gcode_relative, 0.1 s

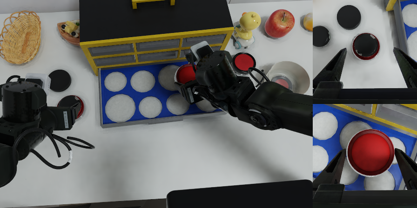R 347 -61 81, 64 30 -71, 40 -91 -2, 81. L 287 271 96, 63 -6 -77, -10 -100 0, 79. Camera 74 50 656, 34 -2 -94, -7 -100 0

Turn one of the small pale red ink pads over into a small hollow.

T1 G91 G1 X0.5 Y0.4 Z0.8 A0.0 B0.0 C0.0 S65.9
T2 G91 G1 X2.8 Y-0.7 Z-4.8 A0.3 B0.5 C0.1 S78.7
